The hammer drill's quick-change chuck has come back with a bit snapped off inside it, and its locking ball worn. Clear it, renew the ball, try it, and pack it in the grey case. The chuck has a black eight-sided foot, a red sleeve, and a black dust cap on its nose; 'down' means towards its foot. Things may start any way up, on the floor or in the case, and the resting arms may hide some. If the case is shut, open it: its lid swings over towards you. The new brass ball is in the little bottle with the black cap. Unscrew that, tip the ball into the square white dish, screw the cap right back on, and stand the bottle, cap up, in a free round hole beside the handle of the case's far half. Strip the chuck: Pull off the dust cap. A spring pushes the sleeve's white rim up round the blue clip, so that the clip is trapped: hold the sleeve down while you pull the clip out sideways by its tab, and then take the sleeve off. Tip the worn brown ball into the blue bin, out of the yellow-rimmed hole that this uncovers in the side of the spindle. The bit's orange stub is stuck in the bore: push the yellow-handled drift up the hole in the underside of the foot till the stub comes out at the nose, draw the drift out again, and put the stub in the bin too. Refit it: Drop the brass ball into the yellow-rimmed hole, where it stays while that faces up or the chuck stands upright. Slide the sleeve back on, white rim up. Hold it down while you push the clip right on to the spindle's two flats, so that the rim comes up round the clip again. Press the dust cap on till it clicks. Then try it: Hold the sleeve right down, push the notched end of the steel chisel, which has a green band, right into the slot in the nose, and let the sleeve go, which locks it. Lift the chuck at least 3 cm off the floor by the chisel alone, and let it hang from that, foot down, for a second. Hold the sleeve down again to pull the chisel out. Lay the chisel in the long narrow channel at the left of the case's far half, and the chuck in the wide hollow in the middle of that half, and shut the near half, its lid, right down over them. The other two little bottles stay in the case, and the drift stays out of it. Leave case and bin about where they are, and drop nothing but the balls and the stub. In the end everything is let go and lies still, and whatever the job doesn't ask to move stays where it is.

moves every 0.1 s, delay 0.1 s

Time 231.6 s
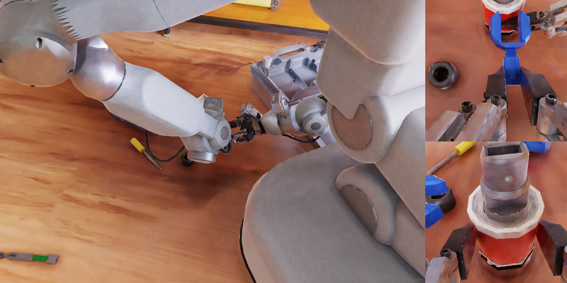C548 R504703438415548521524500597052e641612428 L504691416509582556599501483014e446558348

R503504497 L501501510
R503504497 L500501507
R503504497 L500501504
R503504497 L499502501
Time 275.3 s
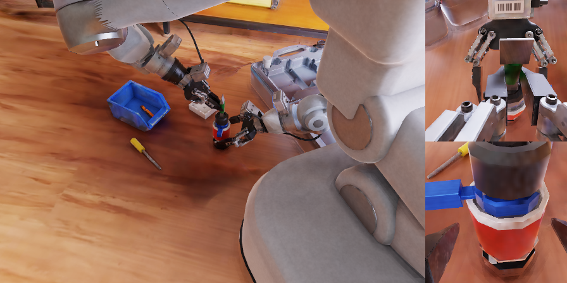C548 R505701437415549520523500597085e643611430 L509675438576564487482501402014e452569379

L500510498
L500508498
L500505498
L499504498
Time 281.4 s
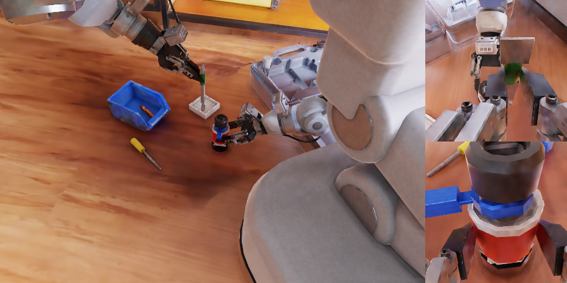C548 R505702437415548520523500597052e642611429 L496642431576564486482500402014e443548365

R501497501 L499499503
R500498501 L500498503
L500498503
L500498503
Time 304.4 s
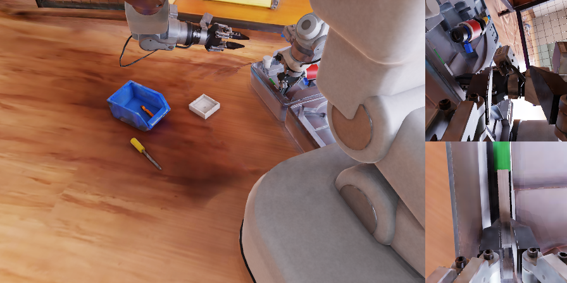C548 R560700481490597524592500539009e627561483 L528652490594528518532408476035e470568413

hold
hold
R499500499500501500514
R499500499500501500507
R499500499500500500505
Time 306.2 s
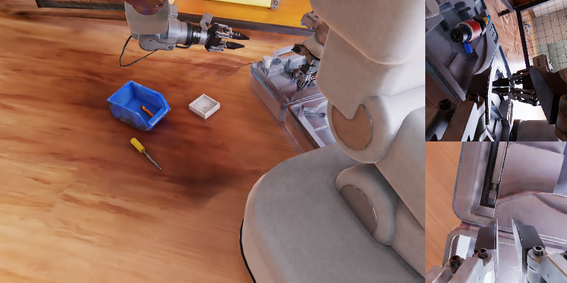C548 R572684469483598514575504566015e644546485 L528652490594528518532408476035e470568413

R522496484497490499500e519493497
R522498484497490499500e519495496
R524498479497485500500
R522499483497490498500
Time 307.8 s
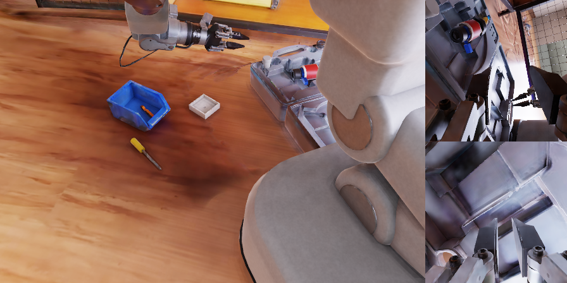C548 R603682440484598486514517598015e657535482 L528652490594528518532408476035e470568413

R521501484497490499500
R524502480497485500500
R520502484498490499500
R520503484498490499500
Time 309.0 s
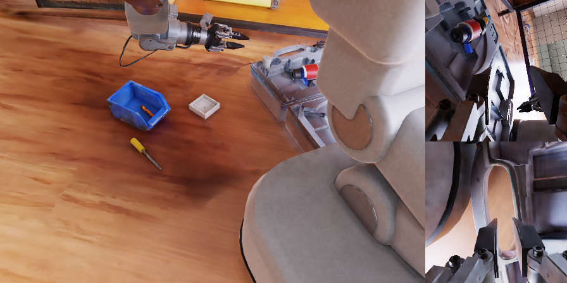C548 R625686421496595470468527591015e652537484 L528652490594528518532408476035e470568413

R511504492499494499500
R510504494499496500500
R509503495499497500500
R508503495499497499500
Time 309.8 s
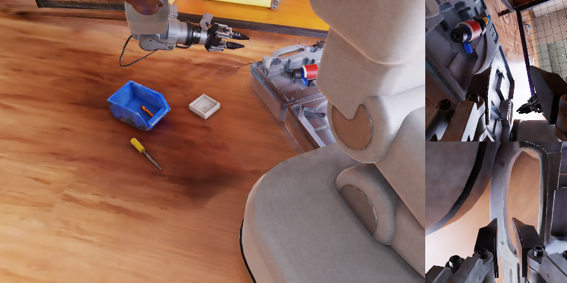C548 R630688416500594467458530586015e649539484 L528652490594528518532408476035e470568413

R503500500
hold
hold
hold
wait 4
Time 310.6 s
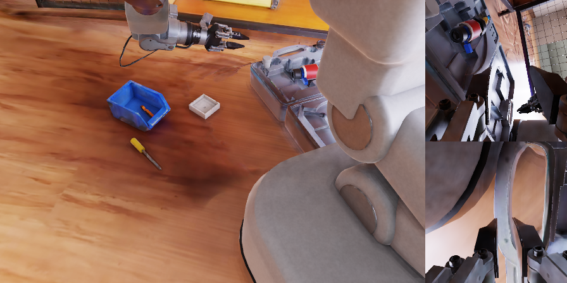C548 R631688416500594467458530586015e649540484 L528652490594528518532408476035e470568413

R500509497500500500521
R500517494500500500521
R500512495500499500514
R500511495
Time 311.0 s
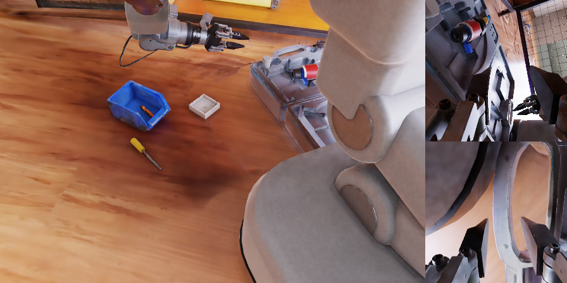C548 R631692414500594467458530586035e648544484 L528652490594528518532408476035e470568413

R499513495
R500513494
R499507496
R499506497
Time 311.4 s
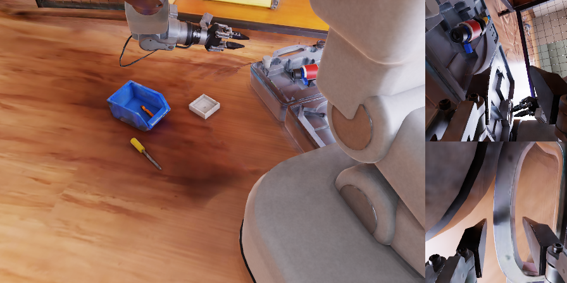C548 R631696413500594467457530585035e647548483 L528652490594528518532408476035e470568413

R499507497
R499508497
R499507496
R499507497
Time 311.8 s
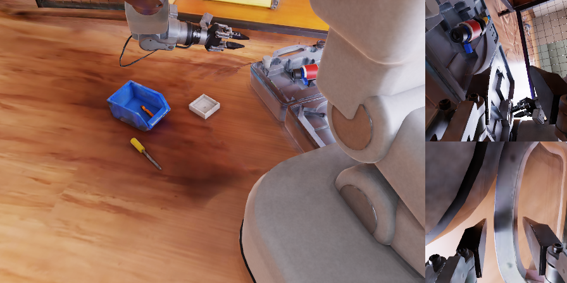C548 R631699412500595467457530585035e646551483 L528652490594528518532408476035e470568413

R499507497
R499504498
R499501499
R499500499
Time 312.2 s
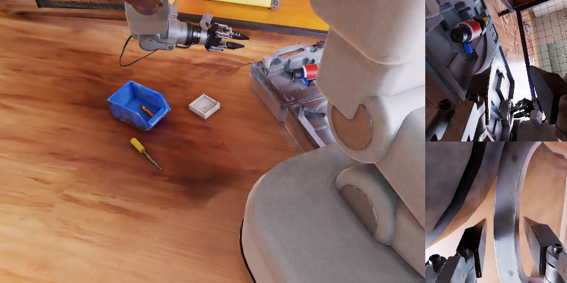C548 R631701411500595467457530585035e646553483 L528652490594528518532408476035e470568413

hold
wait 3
R499500499500500500465
R499500499500500500465
R500500500500500500477
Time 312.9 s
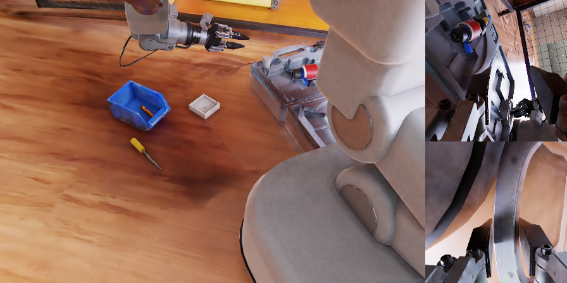C548 R631701411500595467457529585021e646553483 L528652490594528518532408476035e470568413

R500500500500500500484
R500500500500500500484
R500500500500500500484
R500489500
R500479500
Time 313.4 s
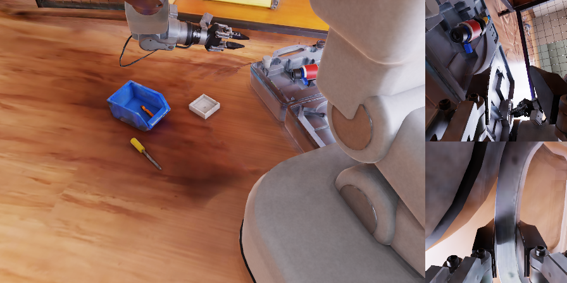C548 R631700411500594467457530585017e646552483 L528652490594528518532408476035e470568413

R499469501
R499465503
R497459506
R496455509501499499490
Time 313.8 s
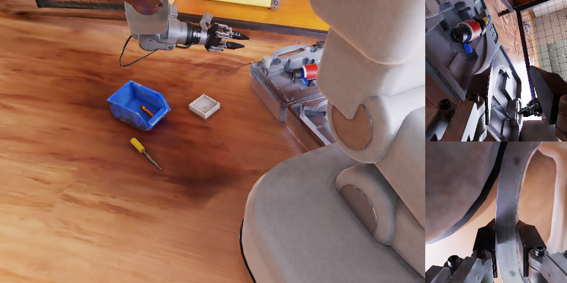C548 R631688412500594467458530586016e649541484 L528652490594528518532408476035e470568413

R494453513
R492453515e516449494
R491455519502500501490e517448490
R490457522
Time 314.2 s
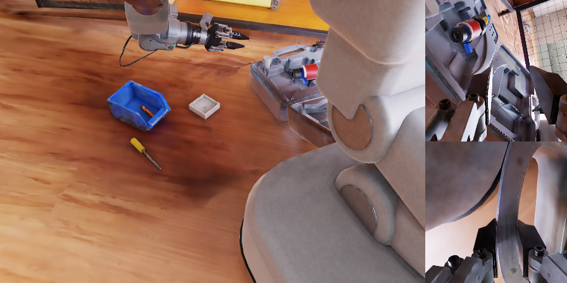C548 R629667417501595468457530585017e653519482 L528652490594528518532408476035e470568413

R488459525503500500490
R487460528503500500490
R485462532504500500490
R485465535504500500490
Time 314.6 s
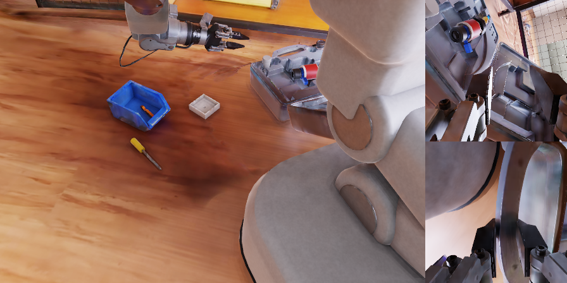C548 R625651426503595470459529586018e655500477 L528652490594528518532408476035e470568413

R484468538505499500490
R482470541505500501490
R480473544505500502490e506471479
R480475547506500502490e507477481
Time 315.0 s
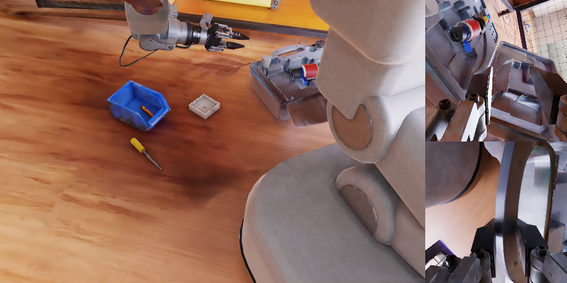C548 R620640437504596472459527587019e654486470 L528652490594528518532408476035e470568413

R483483540506501502490
R488491531506500502490
R492495523504500502490
R493495519503500501490
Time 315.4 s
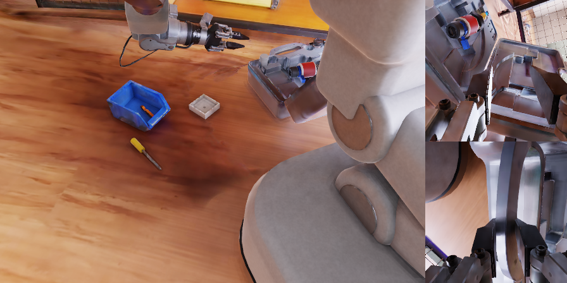C548 R615634448501597476459522588018e656480466 L528652490594528518532408476035e470568413

R493496517503500501490
R494497516504500501490
R495497515503500501490
R495497515503500501490
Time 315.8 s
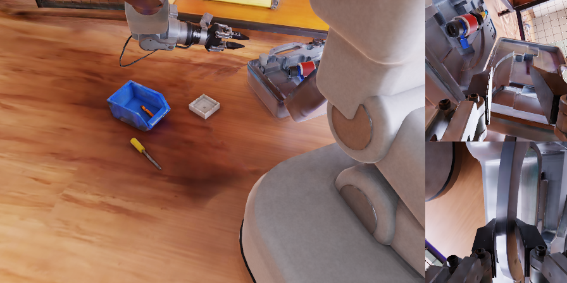C548 R614632451501597477459521589018e656479465 L528652490594528518532408476035e470568413

R494497516503500501490
R495497514503500501490
R496499512503500501490
R498500510
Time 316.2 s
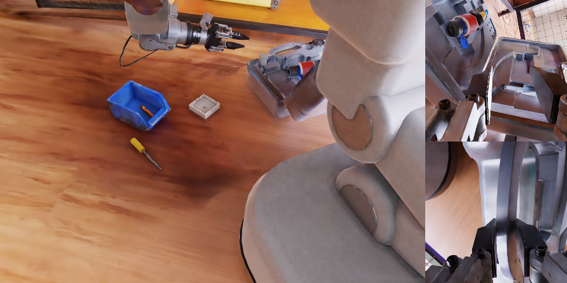C548 R613631453501598478459520589017e656478464 L528652490594528518532408476035e470568413

R498500509
R498500509
R498500509
R498500509
R498500508
R498500508
R498500507
R498500507
R498501507
R499501507
R498500507
R498500507
R499501507
R499501507
R492497520503500501506
R486493534503501501500
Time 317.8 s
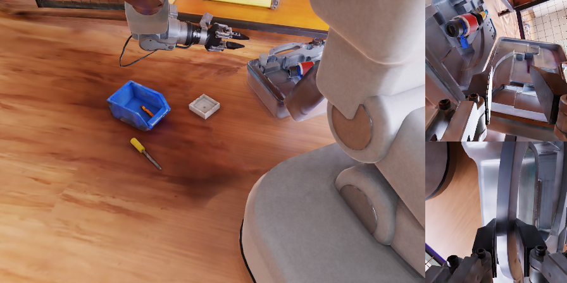C548 R612631454501598479459520589017e655478464 L528652490594528518532408476035e470568413

R483491541504501501500
R484494540505501502500
R485496537505501502500
R486496537505501501500
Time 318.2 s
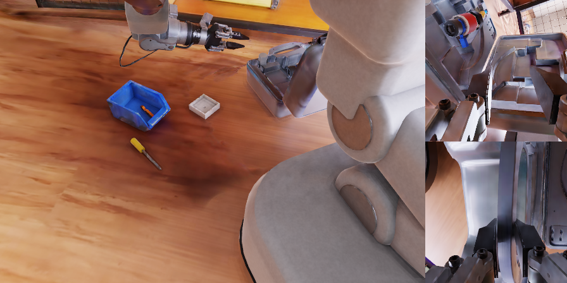C548 R606628470498599485460513591015e653477465 L528652490594528518532408476035e470568413

R487498533503501501506
R486501533
R487502531502501500506
R487503531
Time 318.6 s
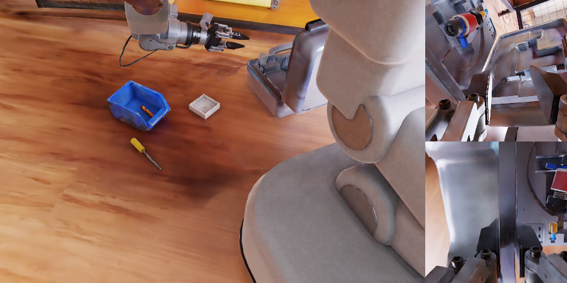C548 R601628482497599488461510591012e649479467 L528652490594528518532408476035e470568413

R487505531501501500506e491513512
R487505531e492514512
R487508531501502500500
R487510532
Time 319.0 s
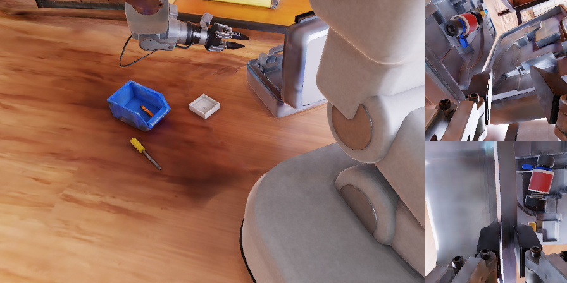C548 R595629494496599490462508592013e645483472 L528652490594528518532408476035e470568413

R489510529
R494507517500501500506
R495506514
R495507514
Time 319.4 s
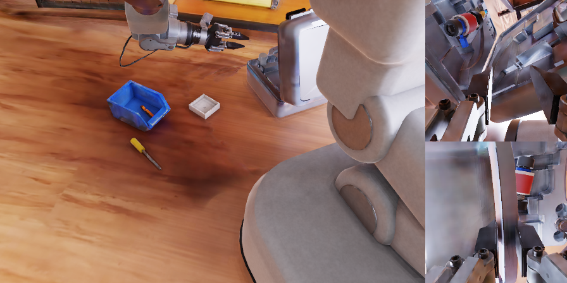C548 R591632505496599491463507592015e639488476 L528652490594528518532408476035e470568413

R496507513
R497506510501501500500e499509505
R498505508501501500506e500508504
R498505507
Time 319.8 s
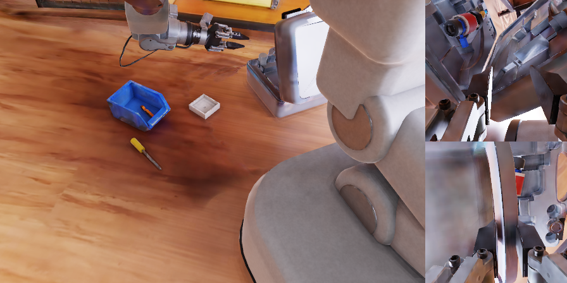C548 R589634509496600492463506593016e637491478 L528652490594528518532408476035e470568413

R499505506
R499504505
R499504505
R499503504
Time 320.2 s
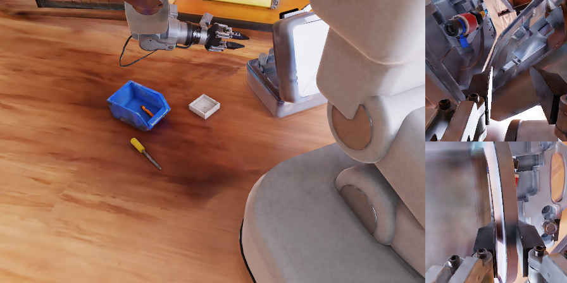C548 R588636512495600492463506593016e636493479 L528652490594528518532408476035e470568413

R500502502
hold
hold
hold
